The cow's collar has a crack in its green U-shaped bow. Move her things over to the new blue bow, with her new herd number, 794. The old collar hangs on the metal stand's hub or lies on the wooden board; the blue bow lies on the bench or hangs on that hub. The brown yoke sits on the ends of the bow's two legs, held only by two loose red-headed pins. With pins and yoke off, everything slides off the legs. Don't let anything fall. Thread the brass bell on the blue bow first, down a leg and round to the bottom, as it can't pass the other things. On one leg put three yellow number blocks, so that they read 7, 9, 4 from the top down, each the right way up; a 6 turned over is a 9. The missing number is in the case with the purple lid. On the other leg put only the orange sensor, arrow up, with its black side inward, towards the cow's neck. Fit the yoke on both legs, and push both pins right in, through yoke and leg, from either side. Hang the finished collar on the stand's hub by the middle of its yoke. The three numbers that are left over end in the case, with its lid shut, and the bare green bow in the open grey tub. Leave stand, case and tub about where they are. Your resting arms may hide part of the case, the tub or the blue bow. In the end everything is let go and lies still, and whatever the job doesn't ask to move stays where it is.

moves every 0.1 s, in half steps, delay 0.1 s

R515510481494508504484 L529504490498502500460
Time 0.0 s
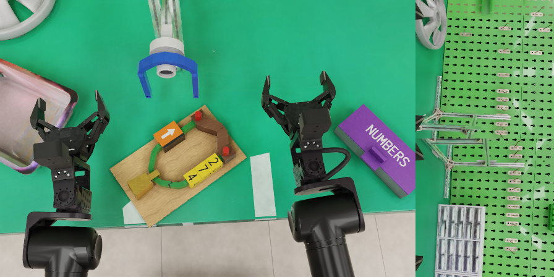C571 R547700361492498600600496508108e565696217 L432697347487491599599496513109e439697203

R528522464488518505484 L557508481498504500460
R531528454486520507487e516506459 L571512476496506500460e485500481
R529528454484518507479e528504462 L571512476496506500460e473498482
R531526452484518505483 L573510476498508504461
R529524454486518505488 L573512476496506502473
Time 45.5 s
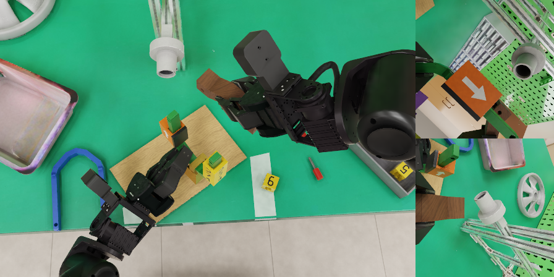C571 R511676332447570547567500575034e602646261 L491714320562486577548429449012e409683217

R518548509 L506492498500516500490
R519556517 L510492495500520498490
R527574518 L506490496500522500490
R518552509 L504492500500514500490
R518550509 L504492500500514500490
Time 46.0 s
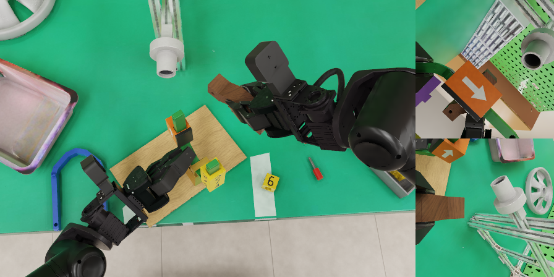C571 R516689336447571547567500575034e605650258 L494712318574486566538428442012e406679221

R519558517 L508492496498520500490
R527576518 L508490496500522502490
R518552509 L502492502500514500490
R518550509 L504494500500514500490
R519558517 L506494496500520500490
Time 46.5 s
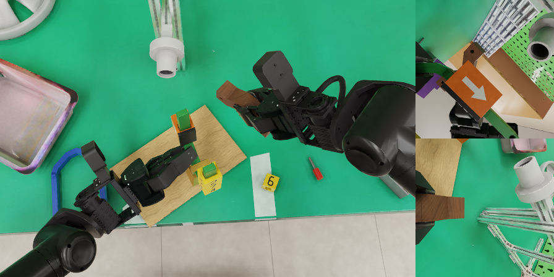C571 R520701340447571547566500575034e606653255 L495710317583486554529428437012e404676225

R527576516 L508490496500524500490
R518552507 L504492502500514500490
R516550509 L506492502500514500490
R517556517 L510492497498520500490
R521574517 L510488499500522500490
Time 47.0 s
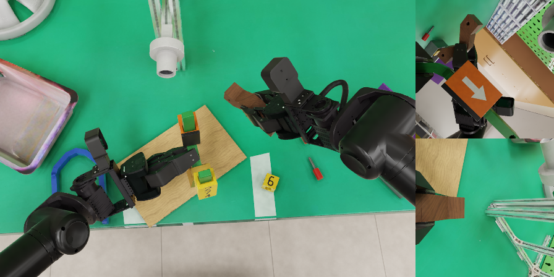C571 R525714344447570548567499575034e606656254 L497708315591486539518428433012e405674230

R512550507 L506490502500514500490
R508548504 L508492500500514500490
R506550508 L508492496498520500490
R508556504 L508490498500520500490
R504542502 L506490502500514500490
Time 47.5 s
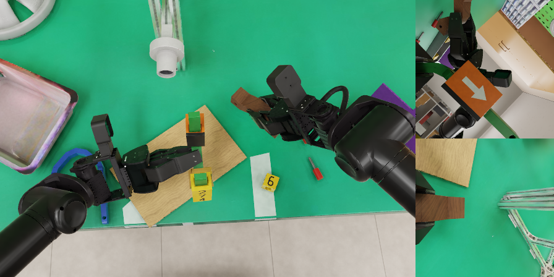C571 R529727347448571547567500574034e603659253 L499706314596486523507428431012e407671236

R500534502 L504496502
R498530500
R496526496
R496520496
R494518498e490516495
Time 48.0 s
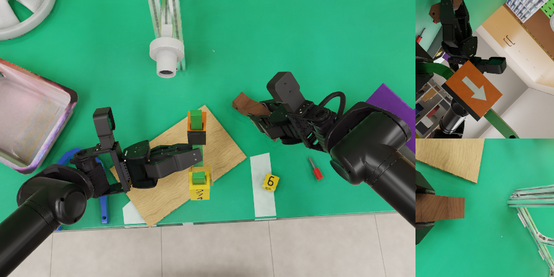C571 R530735348448571547567500574034e601662253 L499706315597487519504428430012e408670239

R494518498e490516495
R494518498
R496516498
R496510498
R494506498
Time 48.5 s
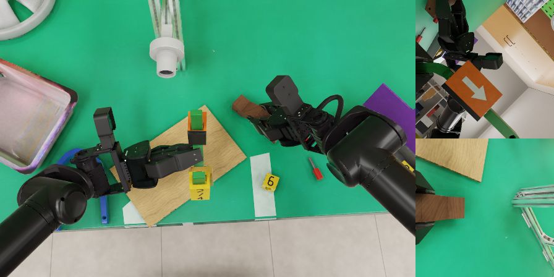C571 R530738348448571547567500574034e599664253 L499706314597486519504428431012e408670239

R494502498
R494500498
R496500498
R496500498
R496502498
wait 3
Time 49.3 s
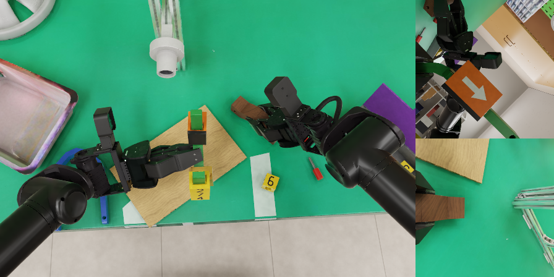C571 R530739348448571547567500574034e599665253 L499706314597486519503428431012e408670239

hold
R500500500500500500521
R500500500500500500521
R500500500500500500517
R500500500500500500505
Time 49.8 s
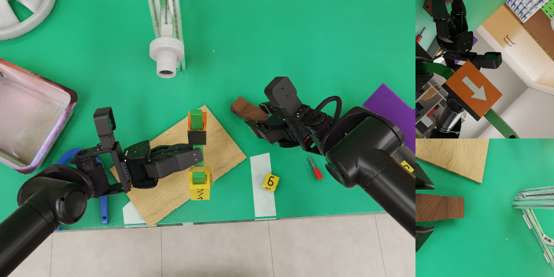C571 R530739348448571547567500574050e599664253 L499706314597486519503428431012e408670239

hold
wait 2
R500456498500498500500
R500414494
R501390484504490500500
R500396464504482500500
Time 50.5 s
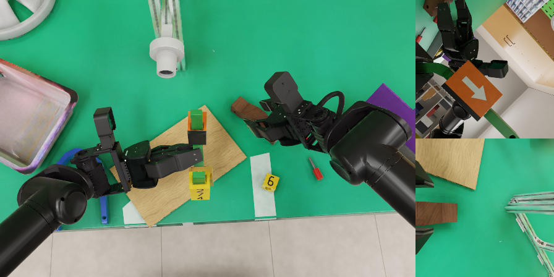C571 R528729345446571545565501576053e603661252 L499706314597486519503428431012e408670239

R501406450502476498495
R503406446502476498495
R501406446502476498495
R499408444500476498500
R495406446502476498500
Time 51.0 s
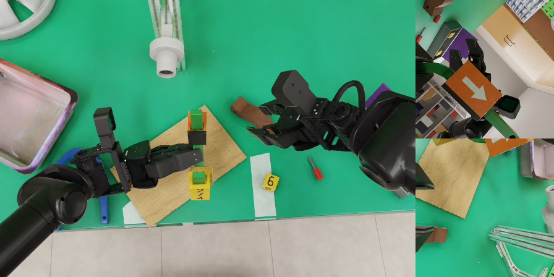C571 R526707331438572532547501588048e614650250 L499706314597486519503428431012e408670239

R495408446502474498500
R491410441502474498500
R487412441502474498500e514470495
R475416439502474498500e508476500
R469422438502474498500
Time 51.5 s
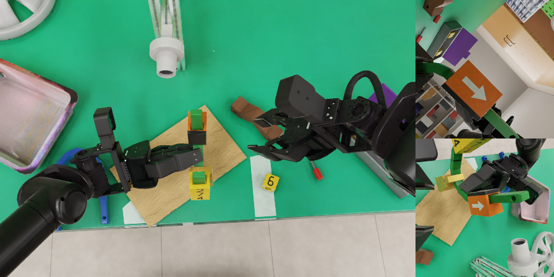C571 R523685315433573516524501597047e619641249 L499706314597486519503428431012e408670239

R463440442502474500500
R461454452502478500500
R462468456502482500500
R474480470502488500500
R479486477500492498500
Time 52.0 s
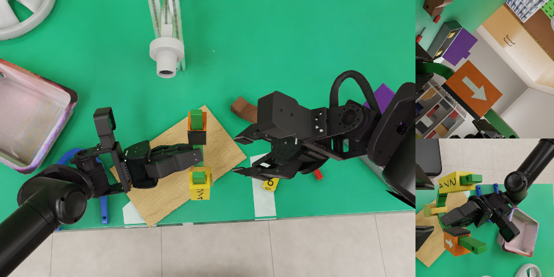C571 R514674302431573504505499600047e617637252 L499706314597486519503428431012e408670239

R479488479498492498500
R477486479500490500500
R483490481500492500500
R487492483
R489494487500496500500
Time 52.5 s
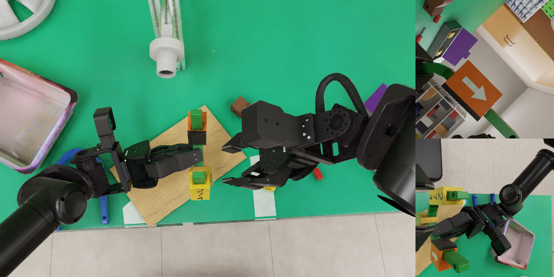C571 R509671297432573499499500600047e615636254 L499706314597486519503428431012e408670239

R488492491500494500500
R490492491
R490494491500496500500
R492496492
R494496496
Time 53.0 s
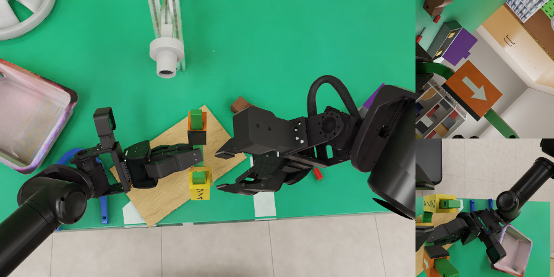C571 R507670294432573496495500600047e614636256 L499706314597486519503428431012e408670239

hold
hold
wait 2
R480520495
R458542492
R453550483496500500500
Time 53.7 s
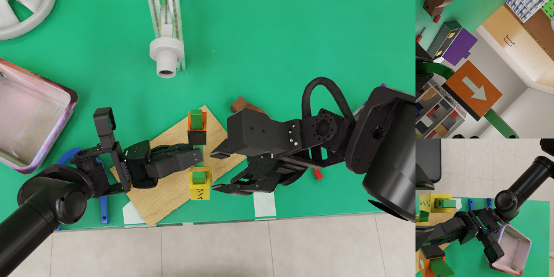C571 R504671294432573497495499600047e612637257 L499706314597486519503428431012e408670239

R467538488
R476528493
R488516497498500500469
R496508498498500500469
R500504500498500500478
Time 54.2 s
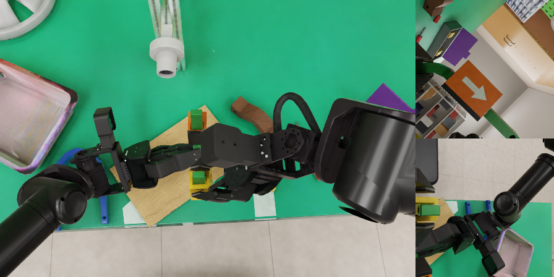C571 R497678292432573496495501600034e607641259 L499706314597486519503428431012e408670239

R500502498498500500487
R500502498500500500487
R500502498500500500487
R502466500
R502428500
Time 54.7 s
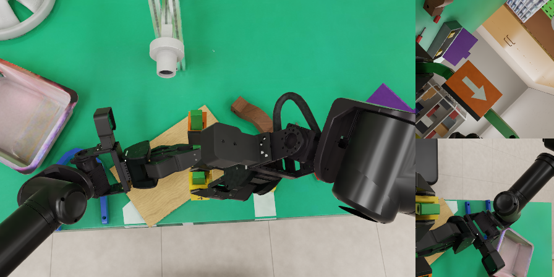C571 R497677292432573496495501600030e607641260 L500705314597486519503428431012e408670239

R498400504
R498396504 L496502502
R498434504 L496502502
R496472502
hold
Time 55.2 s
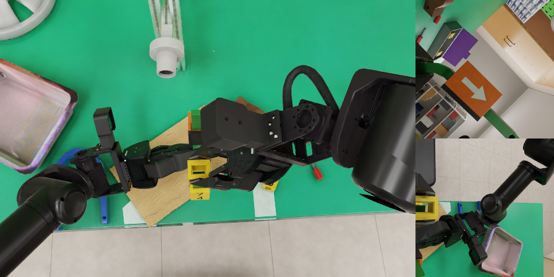C571 R497660292432573496495501600030e605633263 L499706315597487519504428431012e408670239

L502498498
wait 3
R524490509500516500490
R547482519500532500490
R561476523500538500490
R561476523500538500490e542480470
R561476525502540502490e550464465
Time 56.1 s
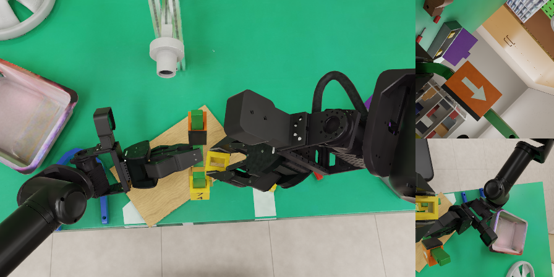C571 R505656295432573509516502599030e608634261 L499706314597486519504428431012e408670239

R568476530502542500490
R567482526500540498490
R565484528500540498490
R565492526500540498490e545468452
R565498526502540500490e543474450
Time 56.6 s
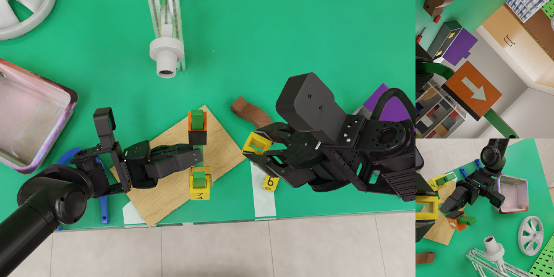C571 R520651300440573532549502587030e619627252 L499706314597486519503428431012e408670239

R567508522502540498490
R565514520500538498490
R563524518498538500490
R563530518498540500490
R563542516498538498490
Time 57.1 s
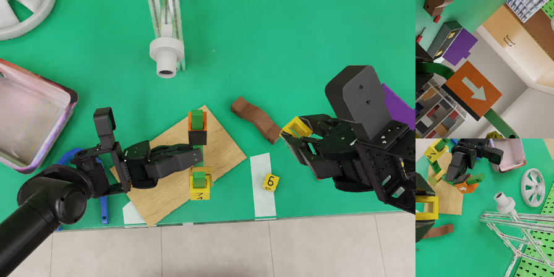C571 R536653307455572552576500565030e627624241 L499706314597486519503428431012e408670239

R561548515498538498490
R540536506498522500490
R536540504498520500490
R547546513500530500490
R540544506498524498490
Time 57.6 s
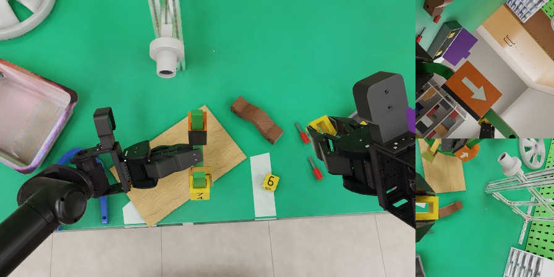C571 R548661311470572563591500542030e632626232 L499706314597486519503428431012e408670239

R538546504496522498490
R543552510498528500490
R542550506498524500490
R540554504498524500490
R545556511498528500490
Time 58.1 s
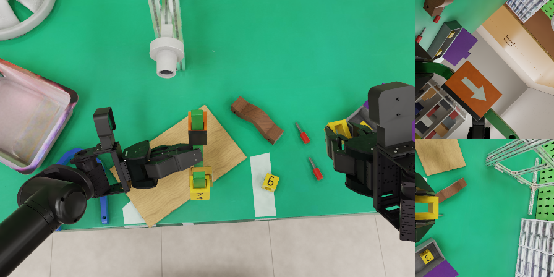C571 R558672314485572567598500521030e634628228 L499706314597486519503428431012e408670239

R540554504496524500490
R542554506498526498490
R547558511500530498490
R538556504498524500490
R536556504496522500490
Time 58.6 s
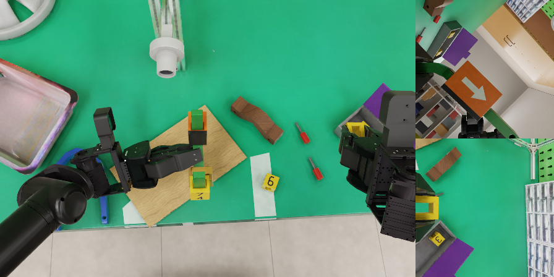C571 R569684317502572569600500497030e634631226 L499706314597486519503428431012e408670239

R544556508498528500490
R536552506498524500490
R536554506498524500490
R541558510498528500490
R536554506498524500490
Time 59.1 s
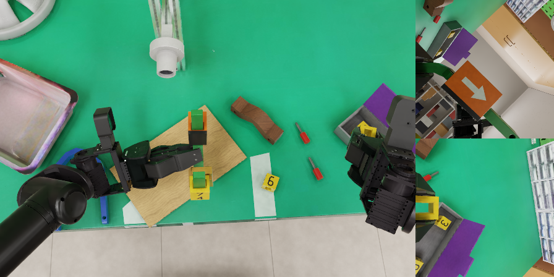C571 R579695320518572567597500474030e632636228 L499706314597486519503428431012e408670239

R536552506498524500490
R542556508498528500490
R536552508498524500490
R536552508498524500490
R543556510500528500490
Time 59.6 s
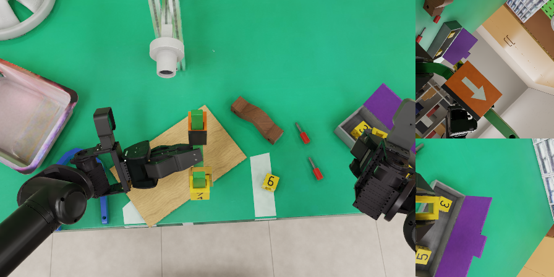C571 R589707323532573561588500453030e629643231 L499706314597486519503428431012e408670239

R536550506500524500490
R536552506498524500490
R541556510500528500490
R538550508500524500490e477538509
R532554506498520500490
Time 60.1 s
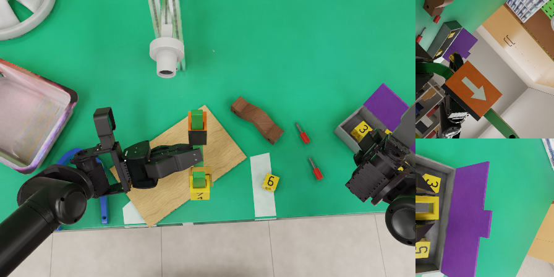C571 R599719325546572552575500434030e625650234 L499706314597486519503428431012e408670239

R533558510498520500490
R528552508500516500490
R516544507500508500490
R510542505
R508538502500502498490
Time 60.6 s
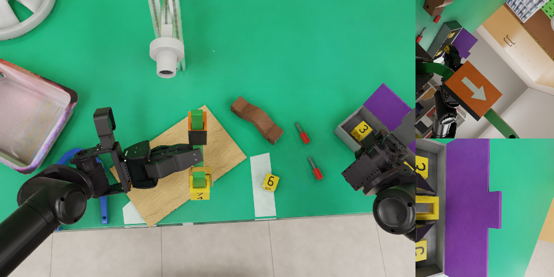C571 R606731328552573545566500425030e620657236 L499706314597486519503428431012e408670239

R506524500
R504522500
R504520502
R504520500
R502516500
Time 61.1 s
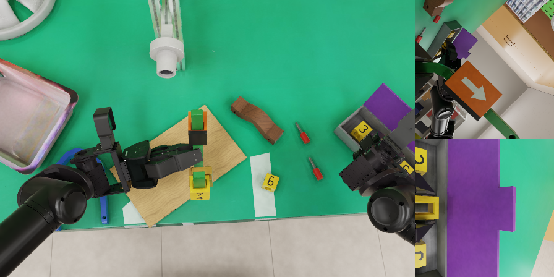C571 R607737329552572545565500424030e617660237 L499706314597486519503428431012e408670239

R502516500
R502516502
R502518500
R502512500
R502506498
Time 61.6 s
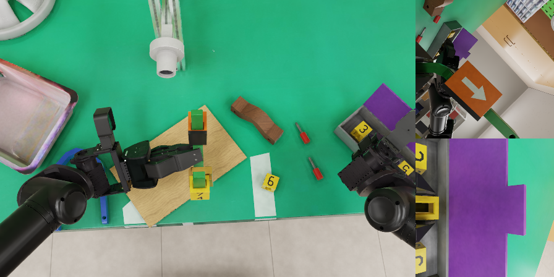C571 R607740329553572545565500424030e616661238 L499706314597486519503428431012e408670239

hold
hold
R500500500500500500517
R500500500500500500517
R500500498500500500514
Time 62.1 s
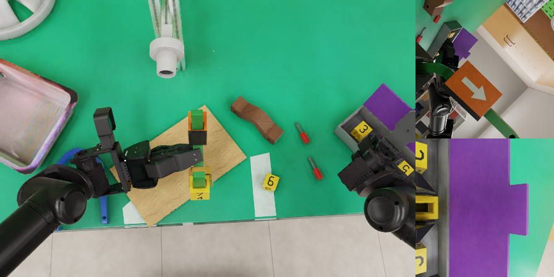C571 R608741329553572545565500424036e616662238 L499706314597486519503428431012e408670239

R500500498500500500505
hold
hold
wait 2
R489458489
R473416476
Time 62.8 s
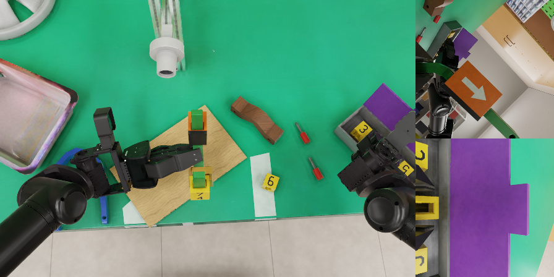C571 R607740328553572544565499424045e617661238 L499706314597486519503428431012e408670239

R490390499498498506509
R515388523493498512509
R544384543493502512516
R547388549493502514511
R553416551493502514507
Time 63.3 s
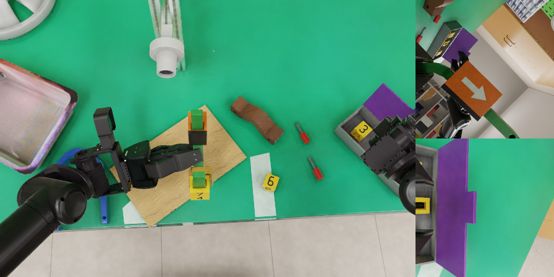C571 R608717329546580539566498425059e624649237 L499706314597486519503428431012e408670239

R557440553493502516500
R550460545491502514500
R542496540493502510500
R528536536495500510500
R519548523494500508500
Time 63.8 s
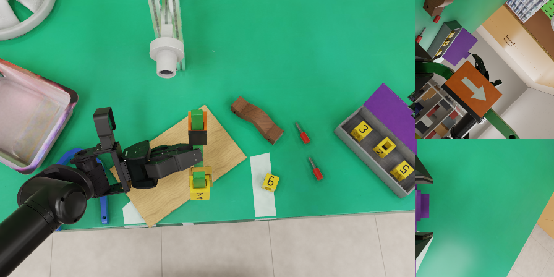C571 R621709340537587532565500424063e624643241 L499706314597486519503428431012e408670239

R500542504
R480538491502500500500
R460526470504498498500
R445512453502498496500
R462504466
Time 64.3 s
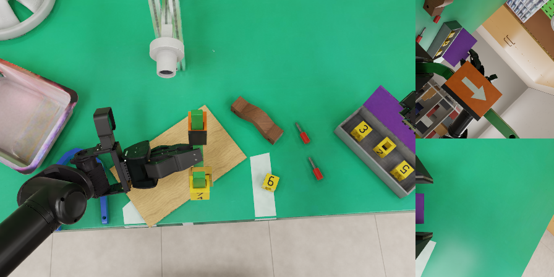C571 R618717338537587532565501424063e622646241 L499706314597486519503428431012e408670239

R462514468502498498500
R458520460504500494500
R462522466
R466534468500498498500
R470536472502500496500
